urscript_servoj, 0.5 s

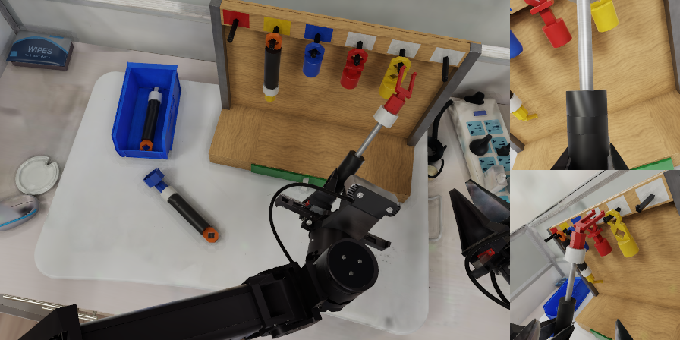R joints -10 69 46 30 -51 36, 375 -224 285, 74 67 5, 59 -61 -53, 48. L joints -59 111 86 11 -55 9, 399 -75 205, 98 -6 -20, -12 -93 -34, 24. Camera 120 1 817, 40 8 -91, 19 -98 0
servoj([-0.1674, 1.2003, 0.8100, 0.5179, -0.8966, 0.6270]) # right
rq_move(115) # right
servoj([-1.0229, 1.9353, 1.4926, 0.1942, -0.9628, 0.1526]) # left
rq_move(185) # left

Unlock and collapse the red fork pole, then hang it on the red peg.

servoj([-0.1919, 1.2351, 0.9560, 0.3085, -0.8444, 0.8879]) # right
servoj([-1.0134, 2.0028, 1.7160, 0.1201, -0.9303, 0.6146]) # left
rq_move(255) # left
